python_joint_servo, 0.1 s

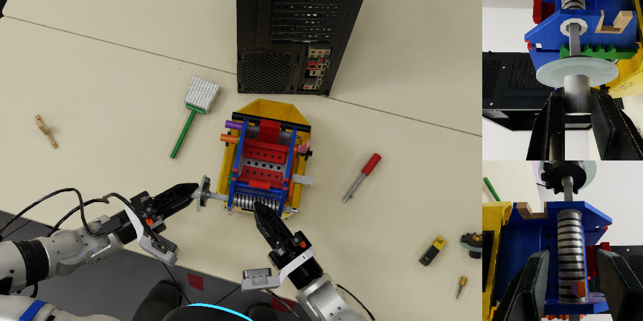R joints -45 -71 76 -40 -28 21 -25, 263 -1 169, 60 80 2, -1 -2 100, 37. L joints -37 97 -70 -35 17 0 38, 264 109 167, 74 -68 -2, -4 -1 -100, 18. Camera 81 -28 942, 31 10 -95, 30 -96 0
right.servo_j([-0.790, -1.240, 1.335, -0.693, -0.482, 0.370, -0.428])
right.gripper.move(0.037)
left.servo_j([-0.641, 1.689, -1.215, -0.616, 0.301, 0.003, 0.669])
left.gripper.move(0.018)

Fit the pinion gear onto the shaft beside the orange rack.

right.servo_j([-0.788, -1.240, 1.341, -0.696, -0.489, 0.367, -0.429])
right.gripper.move(0.038)
left.servo_j([-0.649, 1.655, -1.213, -0.659, 0.306, 0.069, 0.628])
left.gripper.move(0.000)
